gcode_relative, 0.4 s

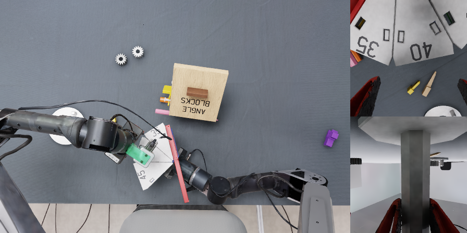R 266 68 79, 50 80 -33, -85 53 0, 24. L 295 135 206, -6 -12 -99, -80 59 -3, 81. Camera 279 0 995, 11 1 -99, -2 -100 -1

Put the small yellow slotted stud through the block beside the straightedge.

T1 G91 G1 X0.0 Y0.0 Z0.0 A0.0 B0.0 C0.0 S0.0
T2 G91 G1 X16.4 Y25.0 Z-19.6 A-0.6 B-1.8 C-13.0 S79.9
